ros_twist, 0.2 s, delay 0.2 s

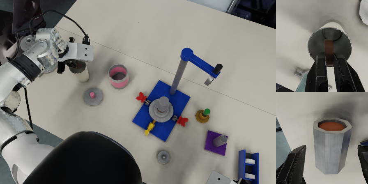R 191 -283 50, 3 -4 -100, 100 -5 3, 61. L 293 336 102, 19 2 -98, -84 -51 -17, 10. Camera 92 -37 697, 34 21 -92, 52 -85 0

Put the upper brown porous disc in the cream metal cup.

right_twist: {linear: {x: -0.003, y: -0.002, z: -0.020}, angular: {x: 0.00, y: 0.00, z: 0.00}}
right_gripper: {position: 0.062}
left_twist: {linear: {x: 0.006, y: 0.000, z: -0.025}, angular: {x: 0.00, y: 0.00, z: 0.00}}
left_gripper: {position: 0.002}
